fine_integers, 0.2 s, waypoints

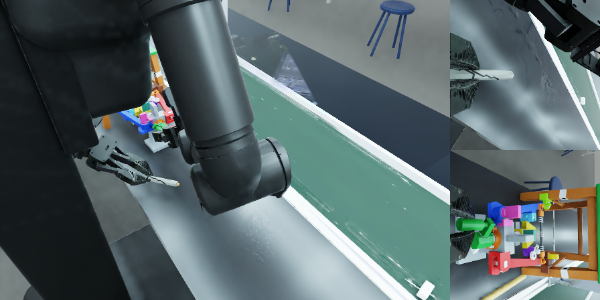R 112 161 96, -5 86 -51, 100 6 0, 17. L 11 56 47, 61 -60 -52, -74 -67 -10, 16. Camera -169 -601 717, 42 62 -66, 83 -56 0
11198,16053,9570,-15402,-16305,-8715,1707,1137,5579,4685,22476,-10737,13304,1583

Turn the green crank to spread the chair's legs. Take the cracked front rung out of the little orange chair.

11174,16042,9547,-15404,-16308,-8711,0,3298,3526,3288,22325,-10324,13061,0
